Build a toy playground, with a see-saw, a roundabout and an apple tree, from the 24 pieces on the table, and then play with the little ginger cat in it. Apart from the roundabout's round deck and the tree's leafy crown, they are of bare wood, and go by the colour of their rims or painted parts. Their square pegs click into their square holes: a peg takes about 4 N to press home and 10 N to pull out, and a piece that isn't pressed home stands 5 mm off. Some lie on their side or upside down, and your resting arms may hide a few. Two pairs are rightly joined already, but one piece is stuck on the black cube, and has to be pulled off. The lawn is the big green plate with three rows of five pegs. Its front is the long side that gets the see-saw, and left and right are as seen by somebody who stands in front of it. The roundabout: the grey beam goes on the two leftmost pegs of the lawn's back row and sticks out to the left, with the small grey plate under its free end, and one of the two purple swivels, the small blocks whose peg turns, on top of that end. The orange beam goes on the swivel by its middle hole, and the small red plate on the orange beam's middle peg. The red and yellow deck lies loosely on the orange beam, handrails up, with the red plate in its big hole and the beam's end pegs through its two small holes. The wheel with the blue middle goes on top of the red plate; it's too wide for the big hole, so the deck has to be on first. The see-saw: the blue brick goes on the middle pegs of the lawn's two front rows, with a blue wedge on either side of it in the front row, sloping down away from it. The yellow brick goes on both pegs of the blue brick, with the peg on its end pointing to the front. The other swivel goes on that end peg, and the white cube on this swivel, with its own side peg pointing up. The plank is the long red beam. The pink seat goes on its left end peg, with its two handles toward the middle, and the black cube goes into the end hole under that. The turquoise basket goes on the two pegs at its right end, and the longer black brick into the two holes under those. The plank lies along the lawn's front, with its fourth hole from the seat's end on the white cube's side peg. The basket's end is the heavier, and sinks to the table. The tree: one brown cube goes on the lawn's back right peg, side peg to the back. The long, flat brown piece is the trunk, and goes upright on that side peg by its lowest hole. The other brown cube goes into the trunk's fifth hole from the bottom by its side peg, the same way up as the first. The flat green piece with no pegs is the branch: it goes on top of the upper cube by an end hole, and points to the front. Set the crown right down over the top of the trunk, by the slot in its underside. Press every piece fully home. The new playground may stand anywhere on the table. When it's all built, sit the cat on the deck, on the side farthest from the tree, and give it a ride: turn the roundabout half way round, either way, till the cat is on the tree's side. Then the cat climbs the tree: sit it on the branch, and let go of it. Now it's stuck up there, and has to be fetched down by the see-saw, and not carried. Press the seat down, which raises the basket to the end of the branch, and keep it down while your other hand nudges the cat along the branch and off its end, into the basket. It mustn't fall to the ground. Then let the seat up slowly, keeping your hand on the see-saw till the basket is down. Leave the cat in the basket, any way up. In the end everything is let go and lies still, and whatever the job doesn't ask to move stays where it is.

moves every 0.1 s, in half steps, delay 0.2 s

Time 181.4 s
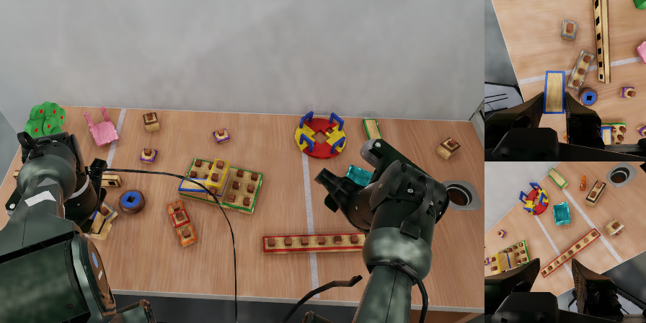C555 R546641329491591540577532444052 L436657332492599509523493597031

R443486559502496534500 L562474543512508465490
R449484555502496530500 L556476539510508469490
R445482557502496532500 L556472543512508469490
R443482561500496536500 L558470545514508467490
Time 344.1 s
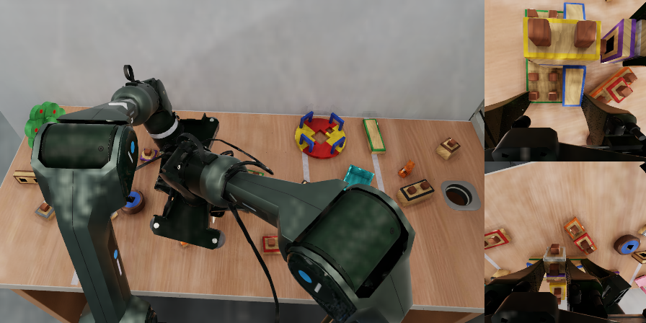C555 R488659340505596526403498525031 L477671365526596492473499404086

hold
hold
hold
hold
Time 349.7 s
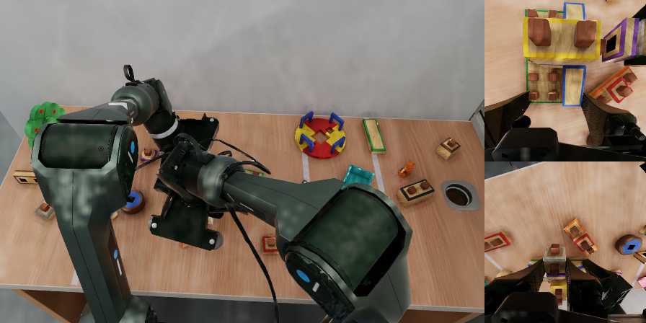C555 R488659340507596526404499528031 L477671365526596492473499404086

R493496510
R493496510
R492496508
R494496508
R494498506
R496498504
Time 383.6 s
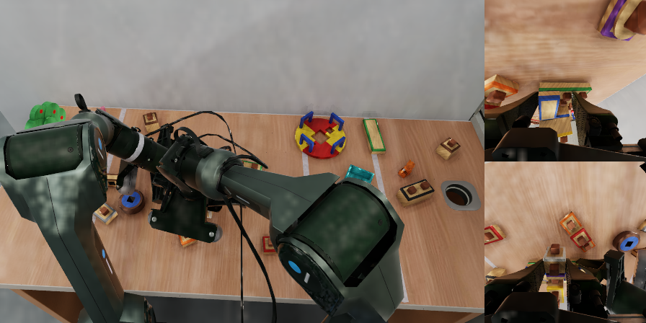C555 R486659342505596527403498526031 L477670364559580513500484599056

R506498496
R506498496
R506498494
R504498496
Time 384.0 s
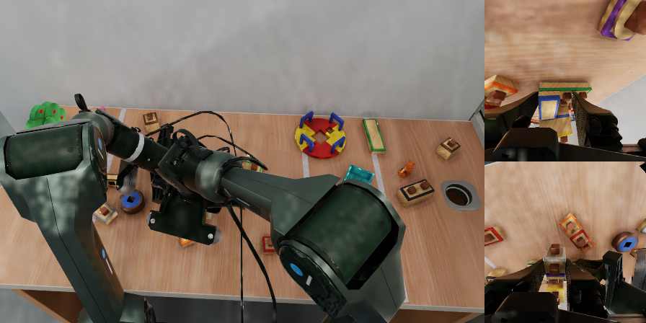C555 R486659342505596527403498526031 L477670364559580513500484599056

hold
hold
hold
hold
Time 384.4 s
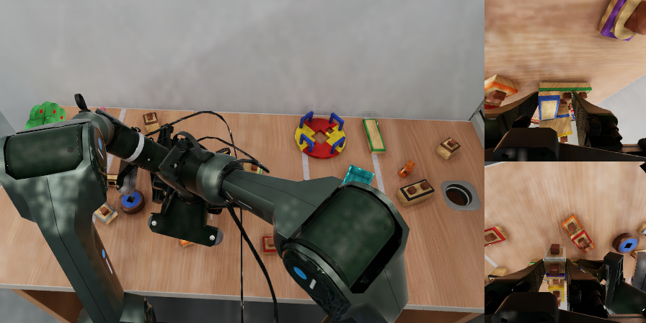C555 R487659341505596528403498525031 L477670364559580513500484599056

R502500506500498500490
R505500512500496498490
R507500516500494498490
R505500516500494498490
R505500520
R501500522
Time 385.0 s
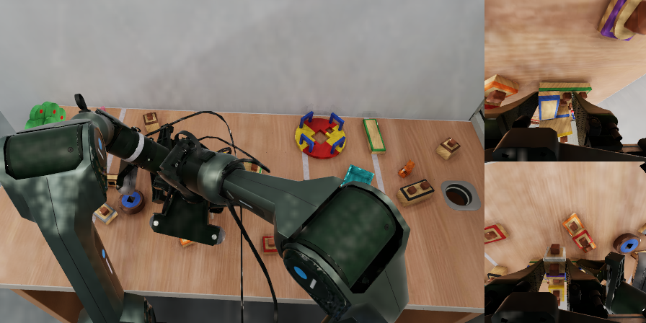C555 R488659342505596528403499522031 L477670364559580513500484599056

R499498520
R497500514
R496500508
R496500508
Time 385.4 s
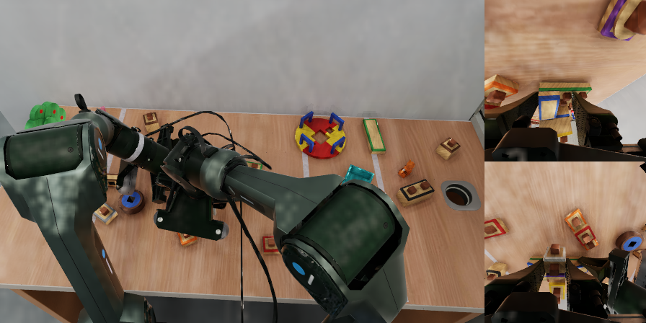C555 R488659344506596528402499521031 L477670364559580513500484599056

R496500508
R496500508
R496502504
hold
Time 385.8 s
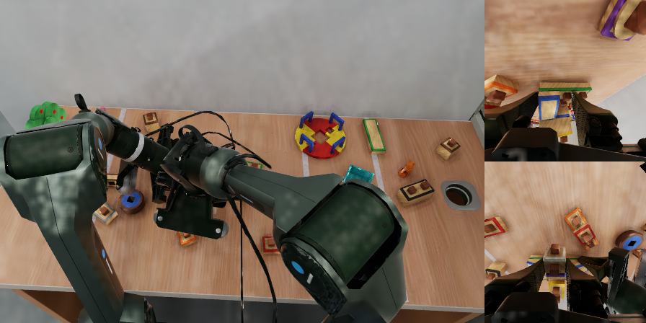C555 R488658345506596529402499521031 L477670364559580513500484599056

hold
hold
hold
hold
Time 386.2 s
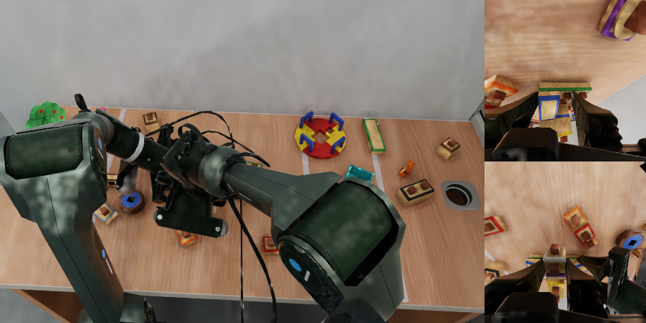C555 R488659345505596528402499521031 L477670364559580513500484599056

hold
R500498502
R500498506
R502498508
R502500508
R505500512
R505498516
R505498514
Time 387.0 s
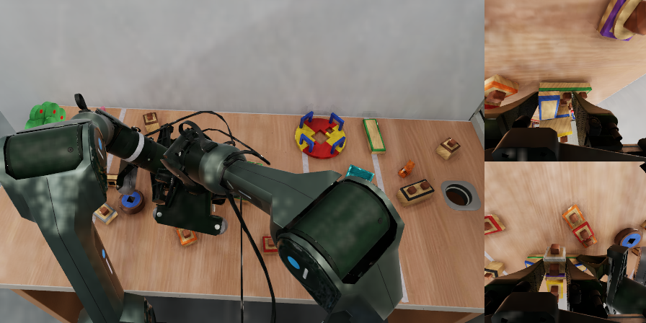C555 R488659346505596528402498522031 L477670364559580513500484599056

R507498510
R506498508 L502502496
R506498508 L502502496
R506498508 L502502496
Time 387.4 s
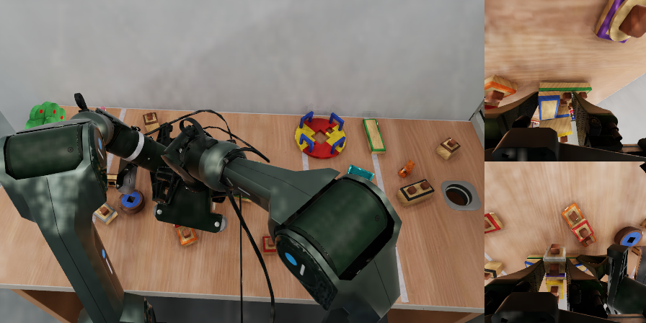C555 R487659347504596527402498522031 L476670365558580514499484599056

R506498508 L502502496
R504498508 L502502496
R504498506 L502502496
R504500506 L502502496
R504500504 L500502496
R502500504 L500502496
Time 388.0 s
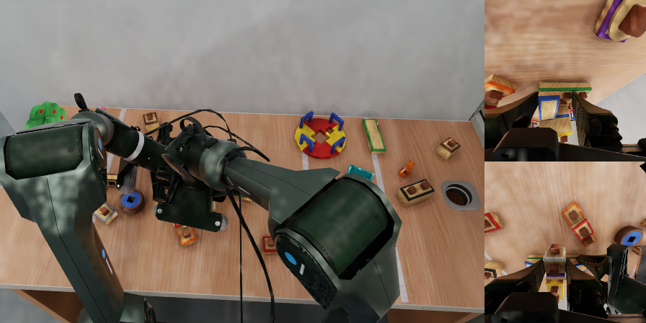C555 R488659347505596527402499522031 L477670365559580514498484599056

R502500504 L500502496
R502500504 L500502496
L500500496
L500500496
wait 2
R500498496 L502500494500504500490
R497500490502498500490 L502502492
R495500486 L501502490498506500490
R493500480504496500490 L501502488498508502490
R493500478 L501502488498508502490
R493500482 L499502488498506502490
R493500486 L500502492
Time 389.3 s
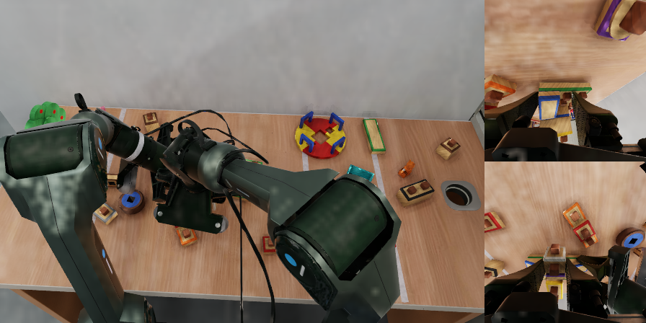C555 R488659346506596529402500520031 L477670365559580513500484599056

R495500488 L500502494
R493500488 L500502494
R493500488 L500502494
R493498488 L500502494
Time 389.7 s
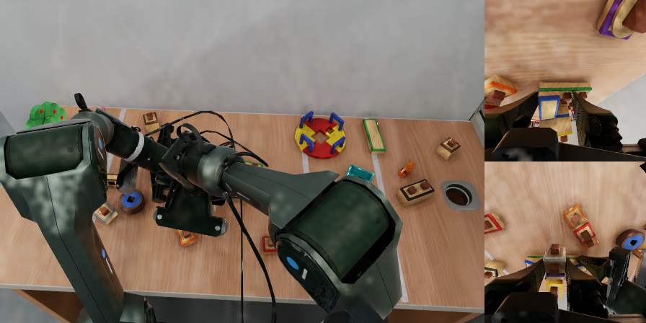C555 R488659346506595529402500520031 L477670364559580513501484599056

R496498492 L500502496
R496498494
R496498496
R496498498
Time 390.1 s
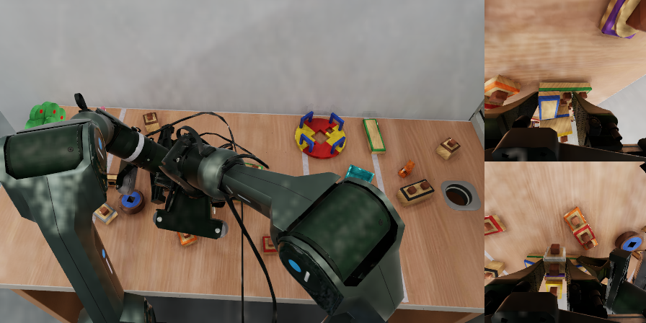C555 R488659345505595529402500520031 L477670364559580511502485599056

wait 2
R498498492 L500504502
R497498488500504504490 L500506502
R497500482498506506490 L500508502
R499502482498506504490 L498508504
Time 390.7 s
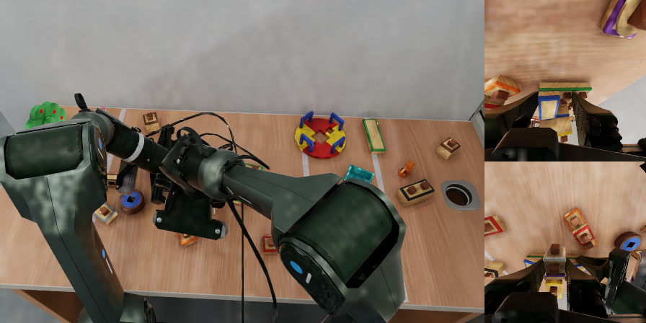C555 R487659344505595530402498520031 L477670363559580510503485599056

R501504486 L498506506
R501506488 L496504508
R501506490 L497504510
R501506490 L497504510
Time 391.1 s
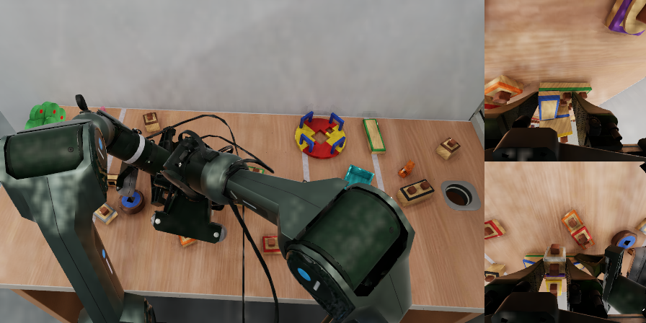C555 R487658343503595531403496522031 L477670362559580510504485599056

R501506490 L497504510
R501506490 L497504510
R502506492 L496504508
R504506494 L496504508
R504504494 L496502508
R502504494 L496502508
R502502496 L496502506
L498502506
L498502506
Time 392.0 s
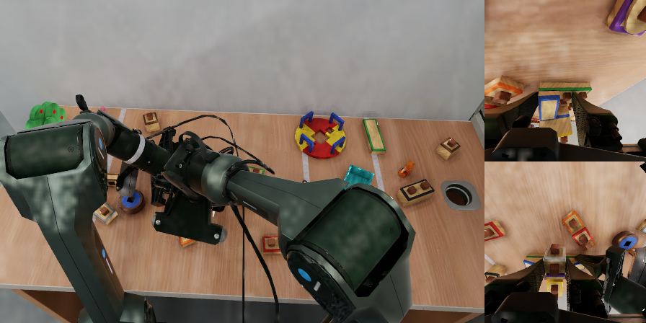C555 R487659343503595530403496522031 L477670362559580509504485599056

L498500504
L498500504
L498500504
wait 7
R500504494498500498490
R501506488498502496490
R503506486496502496490
R501506490
R502504496
R502502504
R503502510
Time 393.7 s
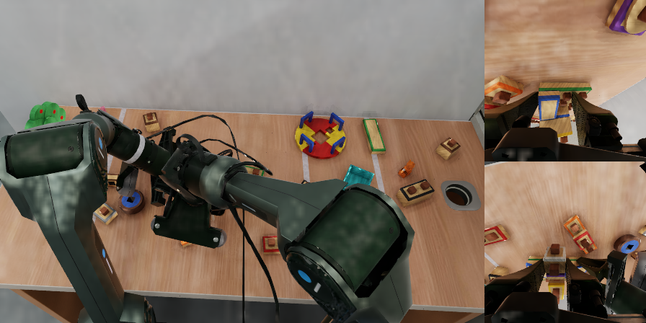C555 R488659341505596528403498523031 L477670362559580509504485599056

R503502514
R501500514
R499500512
R497498510
R497498510
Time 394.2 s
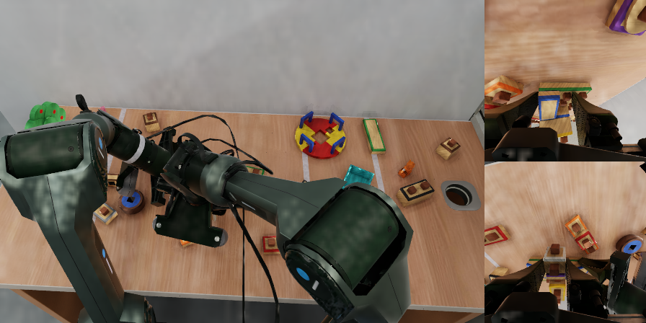C555 R488660341505596528403499523031 L477670362559580509504485599056

R497498510
R497496510
R496498508
R498498504
hold
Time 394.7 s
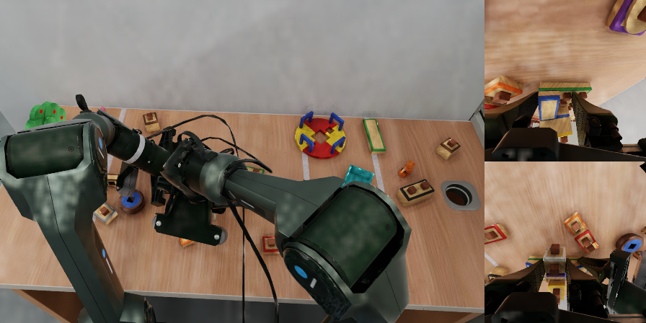C555 R488659342505596528403499523031 L477670362559580509504485599056

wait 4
R500498504
R500498506
R500498508
R501500510
R503500512502500500490
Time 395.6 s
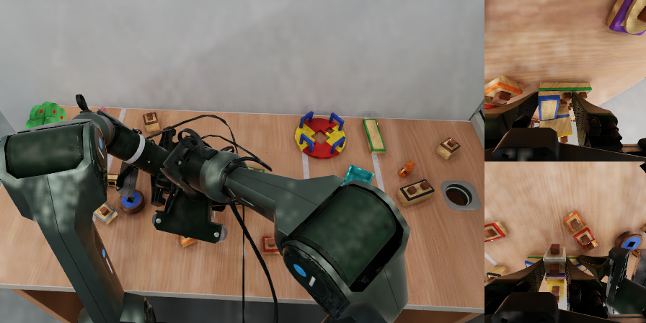C555 R488659343505596528403498523031 L477670362559580509504485599056

R503498516
R503498514
R503498510
R500500508
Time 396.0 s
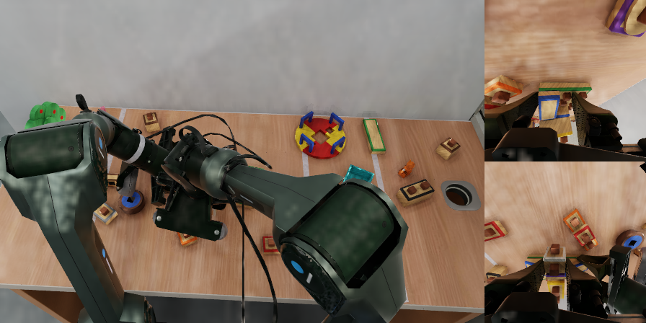C555 R488659344505596527403498524031 L477670362559580509503486599056

R500500504
R500500504
R500500504
R500500504
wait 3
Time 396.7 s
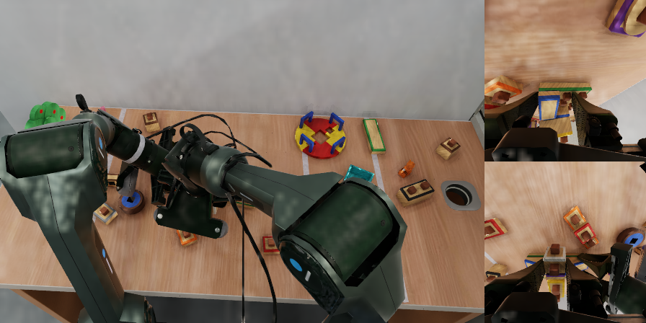C555 R488659345505596528403498524031 L477670362559580509503486599056

hold
R500498506 L502502494500502500490
R501496512504498500490 L501502488498506500490
R503494518506498500490 L501504484498508500490
R503494522508498500490 L503504478496512500490
R503494524508498500490 L503504476496512500490
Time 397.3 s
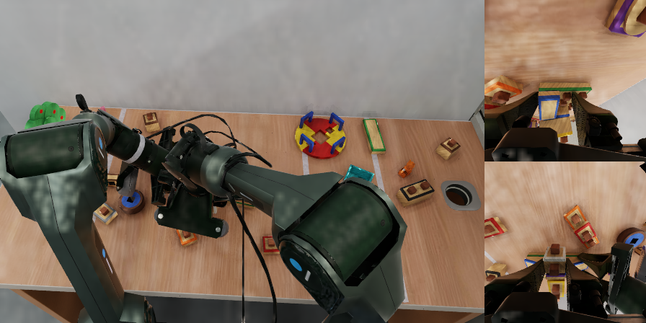C555 R489659345506596528403499523031 L477670362559580509504486599056

R501492520506498502490 L503504478496512500490
R501492518506498502490 L503504478496510500490
R501492518506500502490 L503504478496510500490
R501494518506500502490 L503504478496510500490
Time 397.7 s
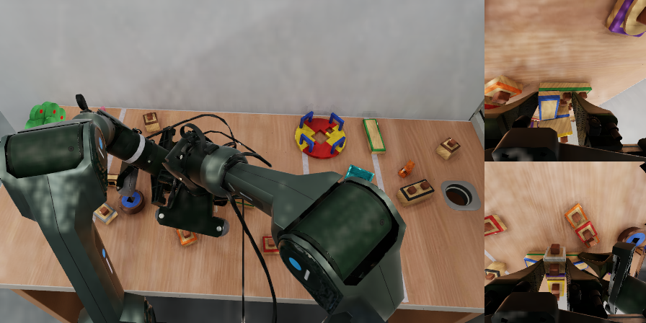C555 R489659346506596529403499522031 L477670363559580509503486599056

R501494518506500502490 L503504478496510498490
R501494518 L503504480496510500490
R501494516 L501504482498510500490
R501494516 L501504484498508500490
R501494516 L501504484498508500490
R501494516 L501504484498508500490
R501494516 L501504484498508500490
R501494516 L501504484498508500490
R501494516 L501504486498508500490
R501494516 L501504486498508500490
R501494516 L501504484498508500490
R501494516 L501504484498508500490
R501494516 L501504486498508500490
R501494516 L501504486498508500490
R501492520508500502490 L503504478496512500490
R501488526510498501490 L503506472496514500490
R502488530510498501490 L502506468494516500490
R502486534512496501490 L502506462494520500490
R502486532512498501490 L502506464494520500490
R502486532512498501490 L504506464494518500490
R502486532512498501490 L504506464494518500490
R502486532512498501490 L502506464494518500490
R502486532512498501490 L502506466494518500490
R502486532512498501490 L504506466494518500490
R502486532512498501490 L504506464494518500490
R502486532512498501490 L504506464494518500490
R502486532512498501490 L502506464494518500490
R502486532512498501490 L502506466494518500490
R502486532512498501490 L502506466494518500490
R502486532512498501490 L504506464494518500490
R502486532512498501490 L504506464494518500490
R502486532512498501490 L502506464494518500490
R502486532512498501490 L502506466494518500490
R502486532512498501490 L502506466494518500490
R502486532512498501490 L502506464494518500490
R502486532516496499490 L504506462492520498490
R500484532522496499490 L504506460492520498490
R500486530524496499490 L504506460492520500490
R501486528524498499490 L504506460492520498490
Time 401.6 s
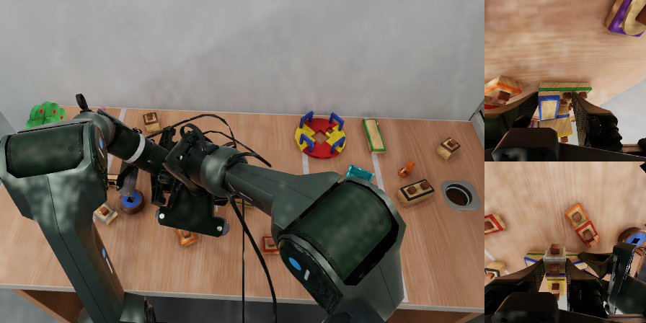C555 R489659346507595531402500521031 L477670363559580509504486599056

R506486530518492501490 L504506460492518498490
R508486530512486501490 L506506460492518498490
R510484532504486502490 L506506458490516499490
R510482534498486502490 L506506458490516499490
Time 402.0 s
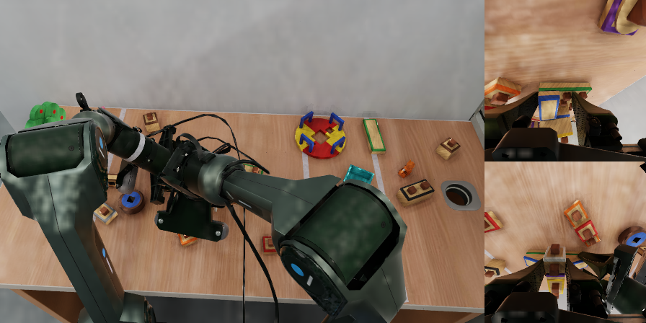C555 R488659346506593535402499520031 L477670363559580510506484599056

R510482534496492502490 L506506458490516499490
R508480534494496502490 L506506458490518499490
R506480532498504502490 L506506456492520498490
R504480532500510504490 L508506456492520498490
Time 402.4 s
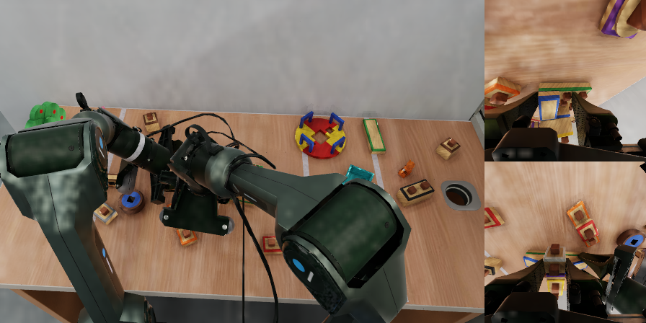C555 R489659347504595530401498517031 L477670363558581510504485599056

R502482530504512504490 L508504456492520498490
R497484526508514502490 L508504456492520496490
R497484524516512501490 L508506456492520496490
R497484522520512499490 L508506456492520496490
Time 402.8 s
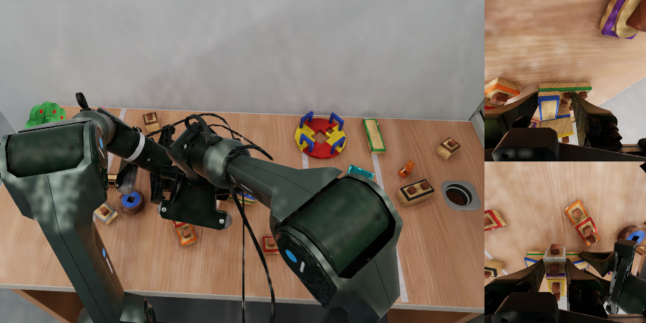C555 R489659348505596526402499522031 L477670363558581510504485599056

R497486520524506499490 L508506456492520496490
R499488520526502501490 L508504456492520498490
R499486522518498503490 L508504456492518498490
R501482526510494505490 L508506456490518497490
